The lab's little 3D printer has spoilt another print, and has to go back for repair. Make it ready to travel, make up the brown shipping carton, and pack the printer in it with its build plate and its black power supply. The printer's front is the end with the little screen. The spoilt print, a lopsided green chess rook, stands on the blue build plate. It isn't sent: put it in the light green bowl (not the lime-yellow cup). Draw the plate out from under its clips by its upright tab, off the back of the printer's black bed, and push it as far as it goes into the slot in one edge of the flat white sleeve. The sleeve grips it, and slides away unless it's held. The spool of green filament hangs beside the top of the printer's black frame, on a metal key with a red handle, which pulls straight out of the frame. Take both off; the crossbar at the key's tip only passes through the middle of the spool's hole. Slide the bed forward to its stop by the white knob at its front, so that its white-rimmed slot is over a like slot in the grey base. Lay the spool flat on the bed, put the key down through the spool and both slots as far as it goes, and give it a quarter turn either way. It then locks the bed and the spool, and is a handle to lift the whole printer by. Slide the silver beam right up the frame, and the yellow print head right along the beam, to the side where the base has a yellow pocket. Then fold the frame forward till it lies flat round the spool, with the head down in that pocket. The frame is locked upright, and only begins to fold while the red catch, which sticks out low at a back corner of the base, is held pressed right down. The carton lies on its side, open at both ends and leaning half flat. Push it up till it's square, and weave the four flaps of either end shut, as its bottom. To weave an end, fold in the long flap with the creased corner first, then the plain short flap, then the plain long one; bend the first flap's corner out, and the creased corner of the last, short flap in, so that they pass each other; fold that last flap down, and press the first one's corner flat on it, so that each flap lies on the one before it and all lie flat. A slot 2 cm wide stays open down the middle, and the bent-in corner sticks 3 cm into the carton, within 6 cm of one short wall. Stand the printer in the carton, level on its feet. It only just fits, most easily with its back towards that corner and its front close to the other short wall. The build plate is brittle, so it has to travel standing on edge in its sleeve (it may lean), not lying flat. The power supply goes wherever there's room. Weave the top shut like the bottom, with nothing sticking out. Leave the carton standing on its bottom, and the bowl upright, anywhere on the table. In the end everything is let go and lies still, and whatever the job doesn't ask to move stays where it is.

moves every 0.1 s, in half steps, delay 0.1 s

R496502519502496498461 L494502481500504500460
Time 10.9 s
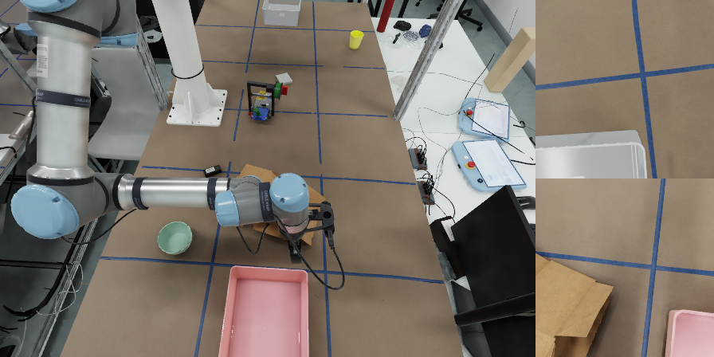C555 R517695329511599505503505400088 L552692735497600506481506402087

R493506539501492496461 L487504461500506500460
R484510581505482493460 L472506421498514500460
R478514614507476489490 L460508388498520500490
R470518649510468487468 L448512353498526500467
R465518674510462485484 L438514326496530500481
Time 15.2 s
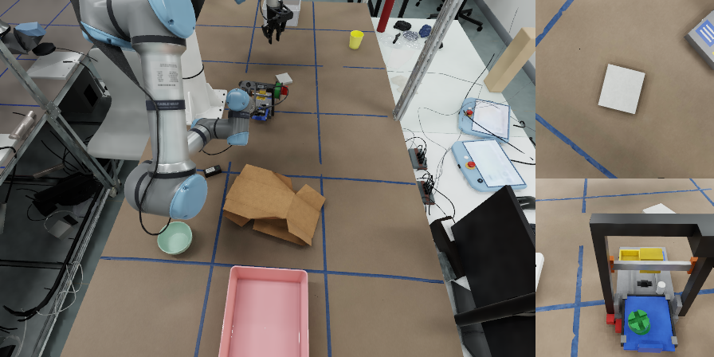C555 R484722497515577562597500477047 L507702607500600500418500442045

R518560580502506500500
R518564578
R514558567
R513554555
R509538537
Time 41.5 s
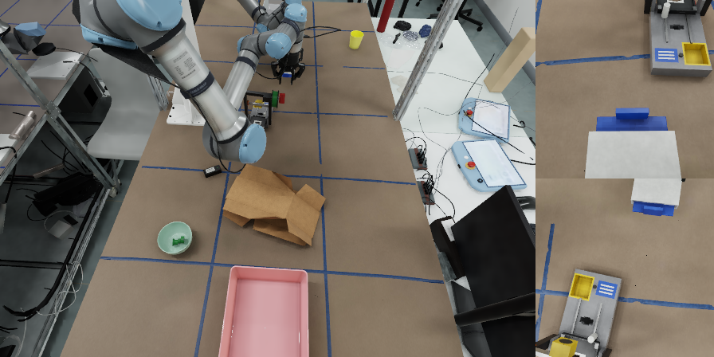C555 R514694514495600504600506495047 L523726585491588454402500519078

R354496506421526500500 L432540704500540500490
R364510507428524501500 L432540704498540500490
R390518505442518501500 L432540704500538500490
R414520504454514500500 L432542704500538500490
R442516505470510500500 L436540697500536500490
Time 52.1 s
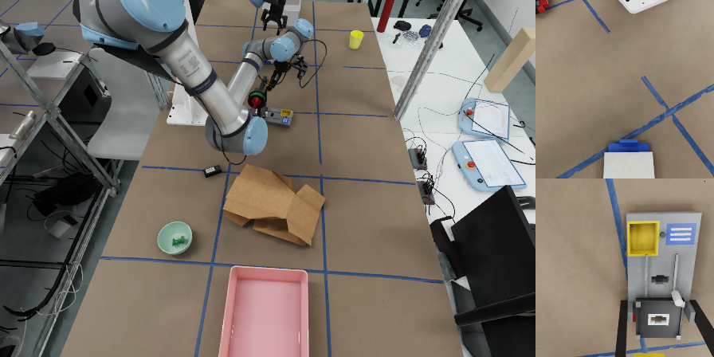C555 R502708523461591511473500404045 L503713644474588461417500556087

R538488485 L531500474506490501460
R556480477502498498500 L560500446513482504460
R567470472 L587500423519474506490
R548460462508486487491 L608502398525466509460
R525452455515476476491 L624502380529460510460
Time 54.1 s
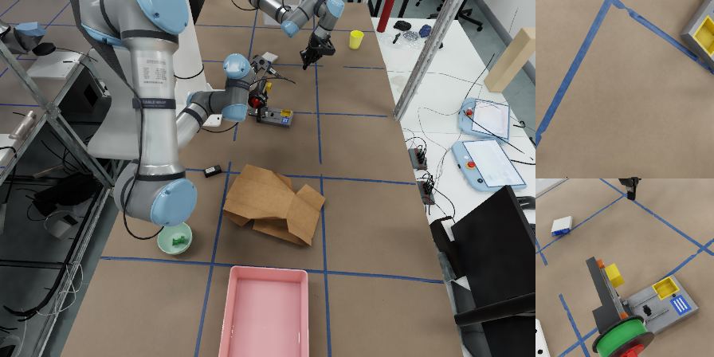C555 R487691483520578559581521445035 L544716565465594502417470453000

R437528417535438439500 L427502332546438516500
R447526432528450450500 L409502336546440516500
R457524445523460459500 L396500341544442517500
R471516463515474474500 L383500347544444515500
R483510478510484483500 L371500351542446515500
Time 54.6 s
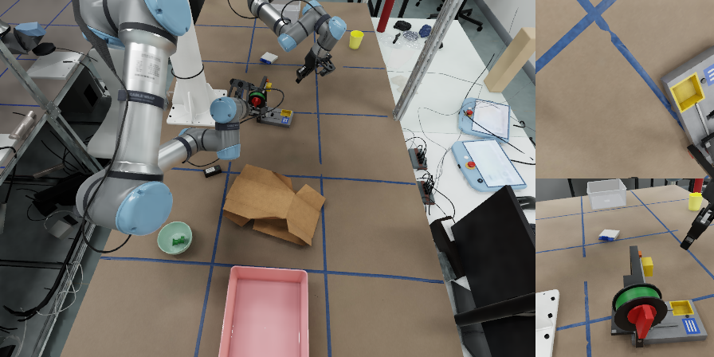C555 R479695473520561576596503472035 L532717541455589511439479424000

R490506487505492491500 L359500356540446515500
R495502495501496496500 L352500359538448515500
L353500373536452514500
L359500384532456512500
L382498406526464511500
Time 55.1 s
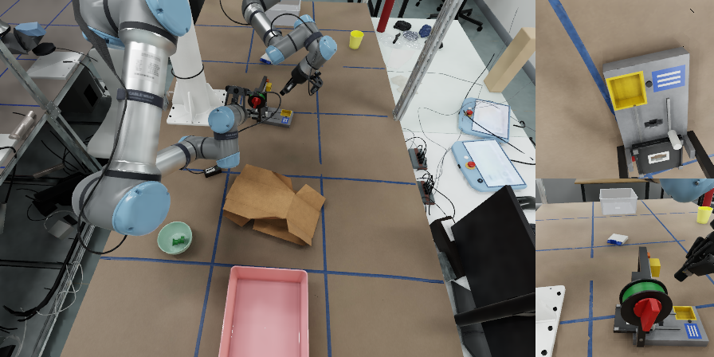C555 R478696471520559578597500475035 L511717520445582515463493407000

L402498425521472507500
L433498450513482506500
L458498467508490503500
L475498481504494501500
L487498490
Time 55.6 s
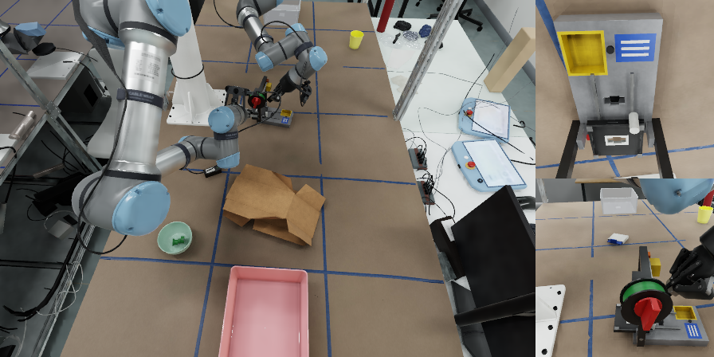C555 R478696471520559578597500475035 L500718512441579516474500403000

L493498493
L497496494
L497496494
L500496496
hold
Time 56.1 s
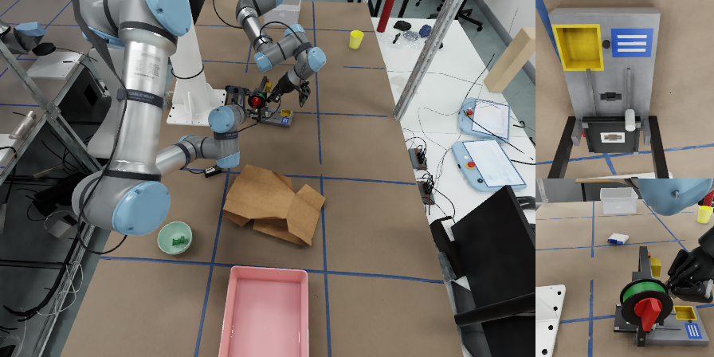C555 R478696471520559578597500475035 L498717511440579516475501403000

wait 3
L498518502
L495536505
L487564508
L479588513500498500500
L470594516
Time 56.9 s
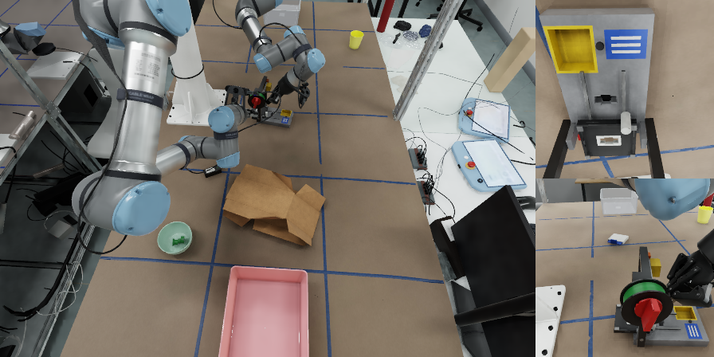C555 R478696471520559578597500475035 L497721510441579515475499403000

L462592519
L460582519
L460572519
L485554512
L511538507
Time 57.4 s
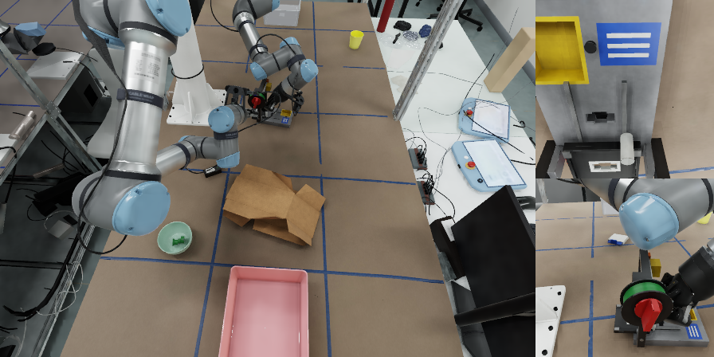C555 R478696471520559578597500475035 L492733512440579514476499403000

L538524499
L556514493
L571506487
L577504487
L577502485
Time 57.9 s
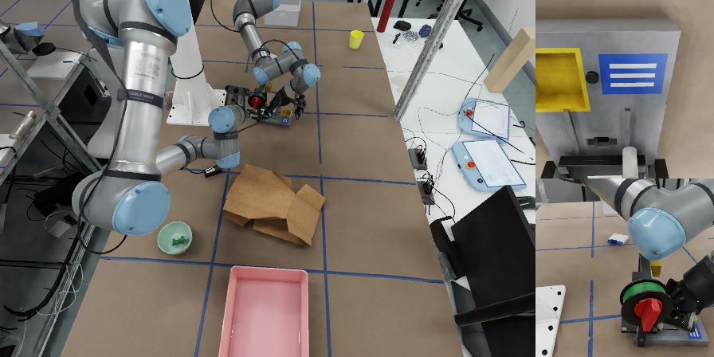C555 R478696471520559578597500475035 L498736511440579515475499403000

L577502485
L569500488
L561500490
L544500495
L530500498
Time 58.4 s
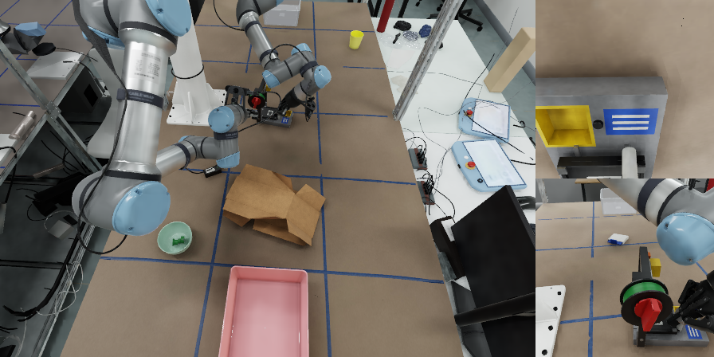C555 R478696471520559578597500475035 L508736508440579515475499403000

L516480502
L509462505
L519436524
L531418541
L552404576
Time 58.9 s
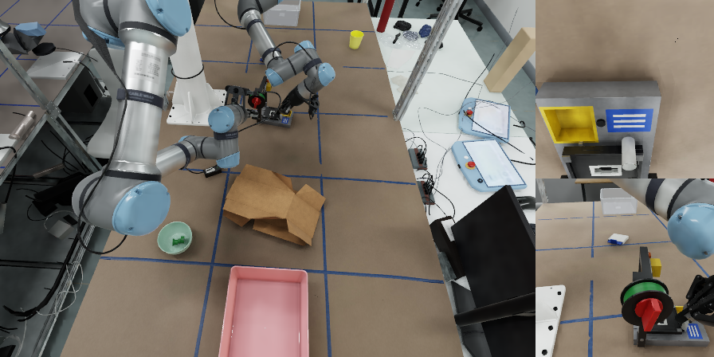C555 R478696471520559578597500475035 L510731508441579515475499403000

L567390605
L573396638
L573404664
L565420671
L559432670
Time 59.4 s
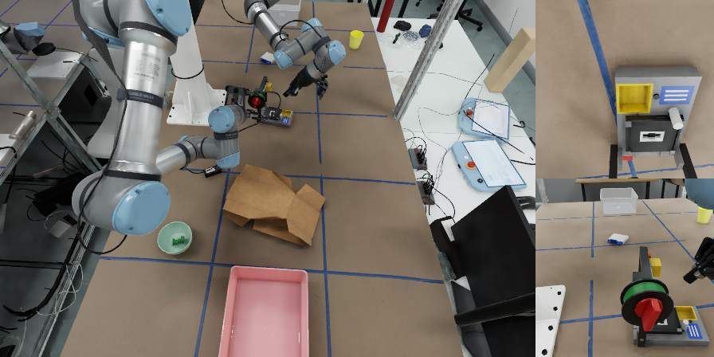C555 R478696471520559578597500475035 L521715526441579515475499403000

L546448643
L537460618
L522474582
L513484553
L506492532
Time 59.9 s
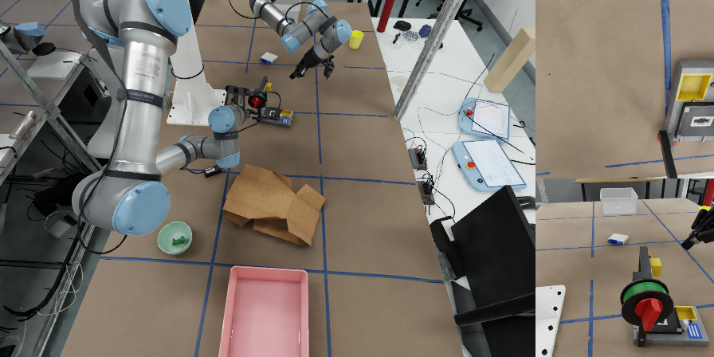C555 R478696471520559578597500475035 L527708543441579515475499403000

L502498518
L499500512
L499502508
L499502506
hold
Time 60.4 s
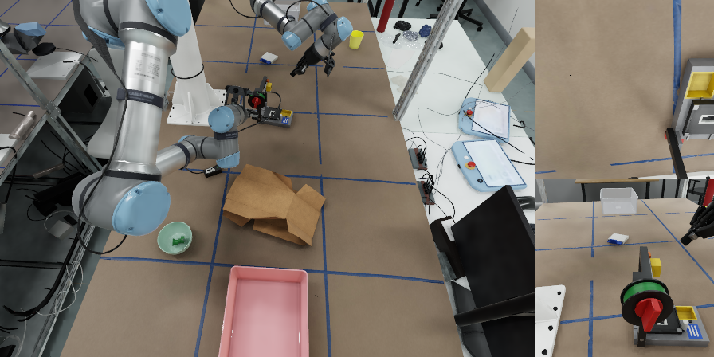C555 R478696471520559578597500475035 L527707546440579515476500403000

hold
hold
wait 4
R508506515503496506500
R518510530504492514500
R533522558507486525500
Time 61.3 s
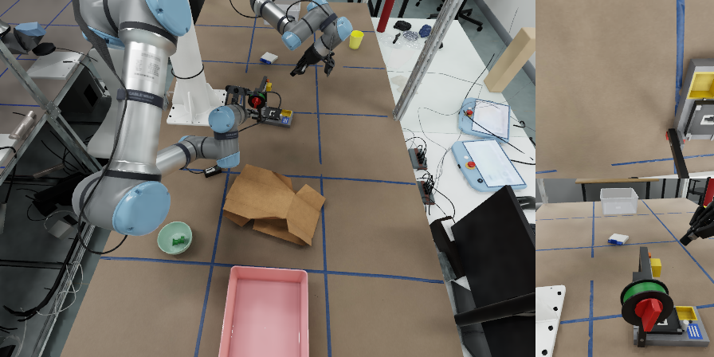C555 R479696472519559579597501476035 L528708546440579515476500403000

R546528581508482535500
R548536593508480535500
R544538597508482533500
R533540589505488524500
R520538578504492514500
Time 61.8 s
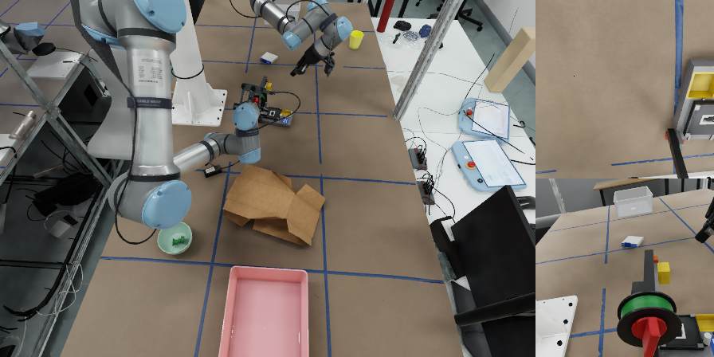C555 R485701484502557582597518485035 L528707546440579515476500403000

R511530555501496508500
R504520536
R501514522500498502466
R499508512500498502466
R499504508500500500466
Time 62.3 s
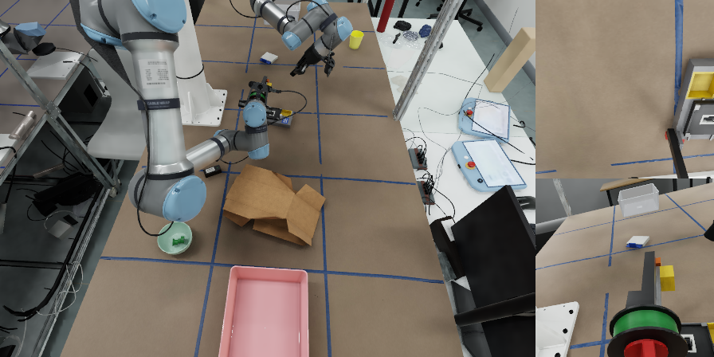C555 R487705491499557582597521487035 L527707546440579515476500403000

R499502504
R498500502500500500476
R500500500500500500490
R500500498500500500490
R500500498500500500490
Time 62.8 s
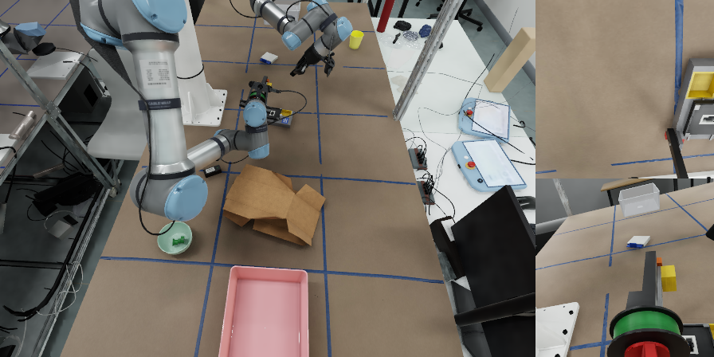C555 R486705492499557582597522487011 L527707546440579515476500403000

R496500480 L495502511498510496500
R492500465 L491506523495518493500
R487500445 L479514545492534483500
R484498433 L470520564489546477500
R484496431 L457526580486562467500
R484496431 L448530589483574462500
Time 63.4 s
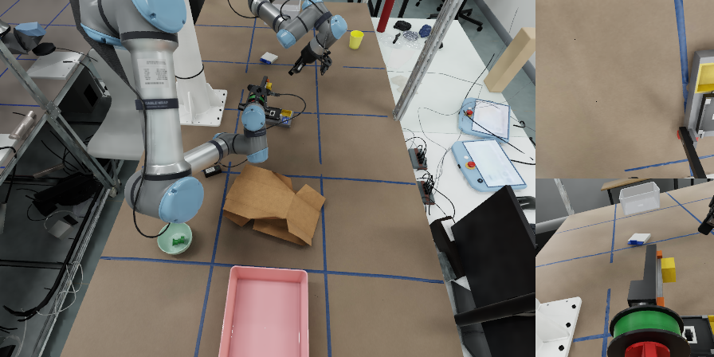C555 R485706485498557582597522487011 L525709552449584520461499408000

R491496447490508499490 L442532586481584458500
R501496462480514498490 L440534582480590454500
R511496478466524498490 L436534568478594452500
R519496488456530499490 L434534556478596450500
R524496495448536500490 L430532539478596450500
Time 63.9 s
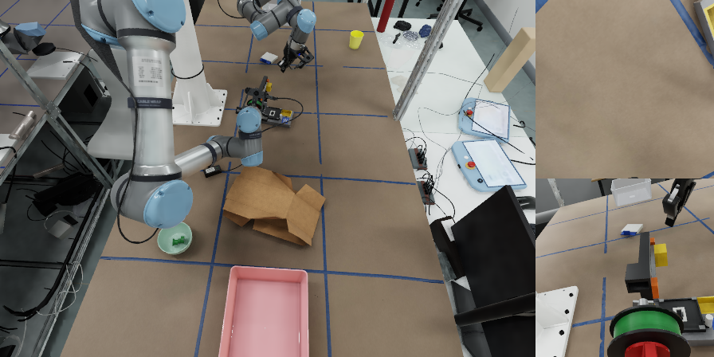C555 R484705479504564576596520478011 L515715564481594527424504435000

R526496497443538499490 L428532525478598448500
R526498499441540499490 L426530507478598448500
R526498501439540499490 L425530493478598448500
R527500505441540499490 L424528475478598448500
R528498511444542501490 L423528461478596450500
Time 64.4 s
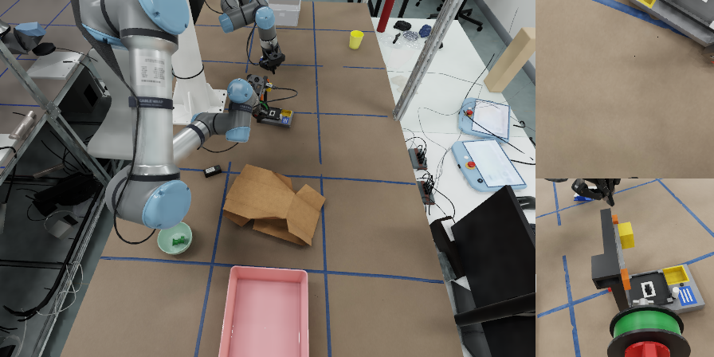C555 R489706480517584551588510454011 L504720566519597516405522480000

R528500517453546510490 L423526445478596450500
R529502523462550517490 L421526433478594452500
R530504531470554522490 L420526419478592452500
R531504537475556525490 L421524411478590454500
R531506542479556527490 L426524408481580458500
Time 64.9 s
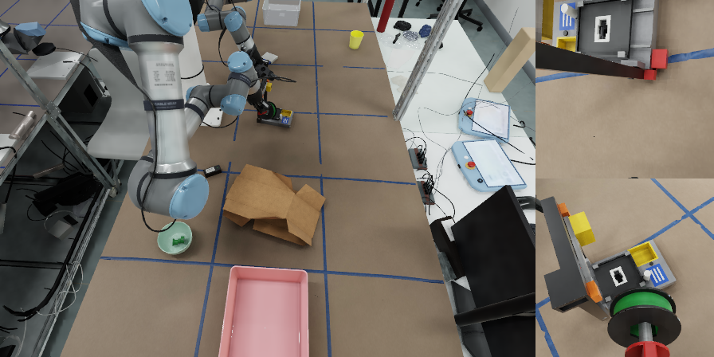C555 R493707483520594527574504433010 L493725556545589488414546523000

R534508544479558527490 L431524410483574462500
R534510546479558527490 L444520424486558467500
R534510548479558527490 L456516437489546475500
R534510550481556526490 L471512459494530483500
R535510552481556526490 L483508476497518490500
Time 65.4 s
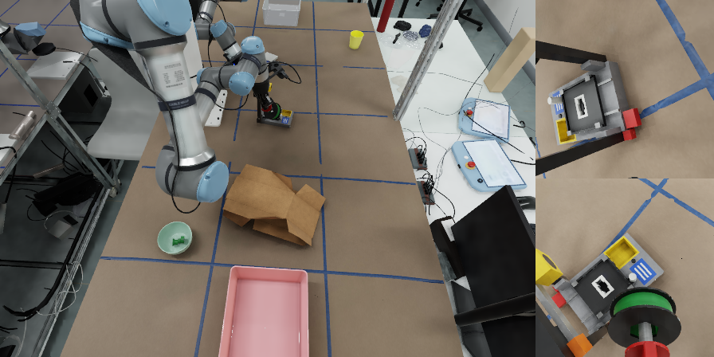C555 R497709490511599511550504413010 L484727544551578465435562544000

R533512552483556526490 L491506489499510494500
R533512554483556526490 L495504495
R529512553487554524490
R527512553491552523490
R525512553494550521490
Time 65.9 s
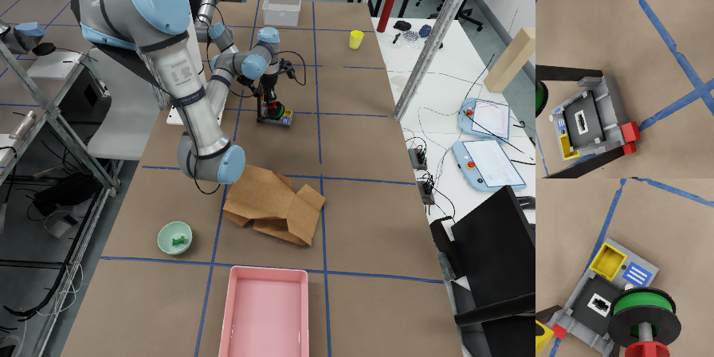C555 R502711499499600501523501403010 L483728542552577462439564546000

R523512554496550519490
R523512556498548518490
R521512558498548518490
R521512556498546520490
R519514554500546520490
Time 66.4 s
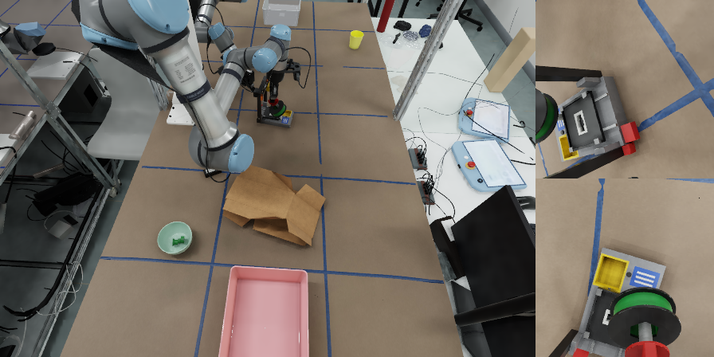C555 R504714507489599501498501400010 L483728542552577462439564546000

R514512545501538526490
R509510537504534532490
R506508530506526534490
R505506526506522534490
R504504518505516524490
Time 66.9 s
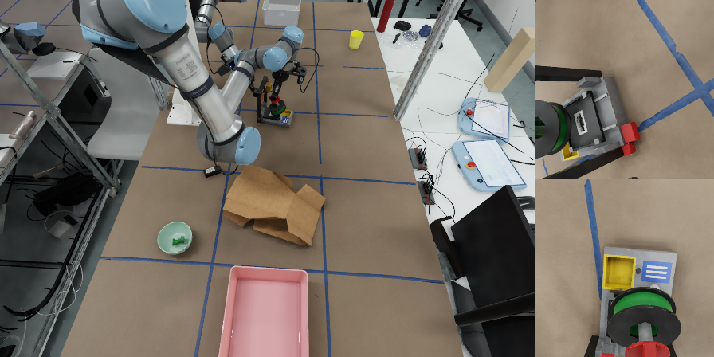C555 R505716513474597505480500402010 L483728542552577462439564546000

R503500512504510516490
R505498505503506508490
R504498501
R504498501
R504498500
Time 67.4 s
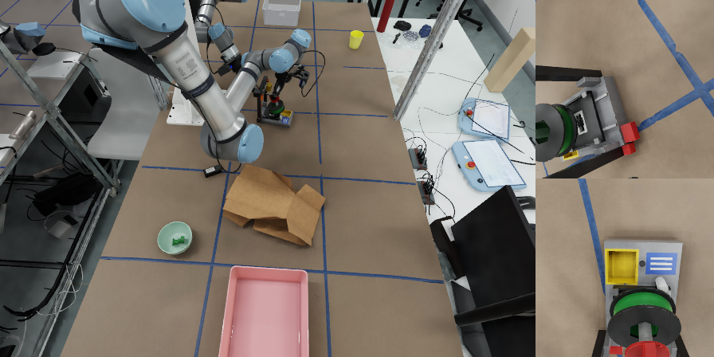C555 R505716515468594508475500403010 L483728542552577462439564546000

R504498500
hold
hold
hold
hold
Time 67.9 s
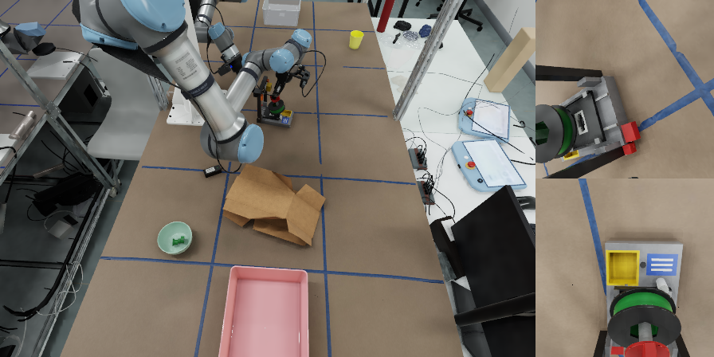C555 R506716515468594508475500403010 L483728542552577462439564546000

hold
R496502500501500506490
R492504501501502512490
R488508503502502518490
R486508504502504520490
R485510506503504522490
R485510506503504524490
R487518506502504518490
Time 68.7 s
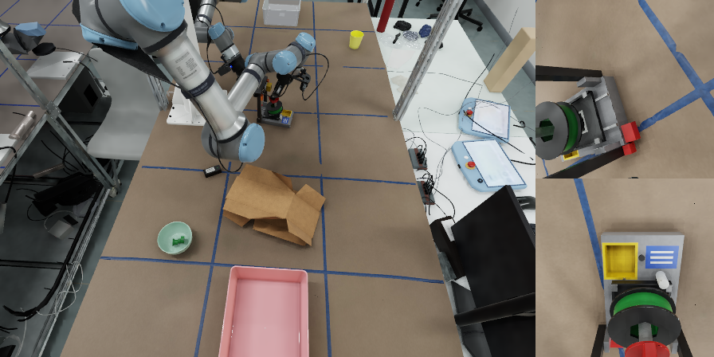C555 R504717515460591510474499404010 L483728542552577462439564546000

R490524503502502514490
R492522503504502514490
R492516503504500514490
R494510503506500515490
R496504502506500517490
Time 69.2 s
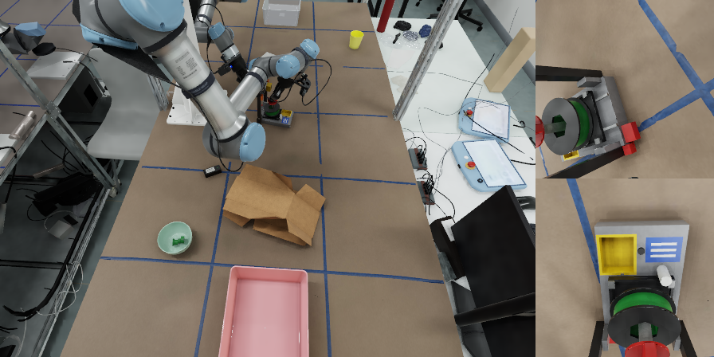C555 R503720515453587512473498404010 L483728542552577462439564546000

R498502502504500514490
R498500502503500510490
R500504502501500508490
R502508502501500508490
R504512500501500508490
